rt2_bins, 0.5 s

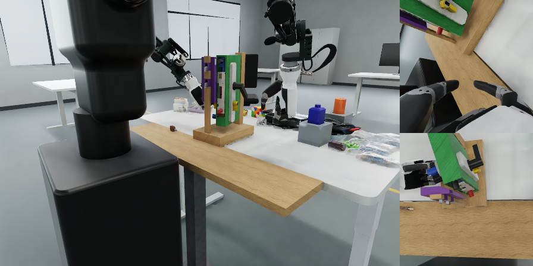R 405 -236 167, -18 77 -61, 57 -42 -70, 20, tips -3 116 203, -4 156 209, -13 120 143, -34 125 145, -52 130 146. L 462 52 170, 30 -95 1, 30 9 -95, 36, tips 11 107 207, 12 163 212, 20 120 144, 41 126 145, 59 131 145. Camera -231 -769 348, 55 78 -30, 81 -58 -1

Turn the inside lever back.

0 128 128 128 128 128 128 191 128 128 128 128 128 128 128 128 128 128 128 128 128 128 128 134 142 127 128 127 109 159 128 128 128 128 128 128 128 128 128 128 128 128 128 128 128
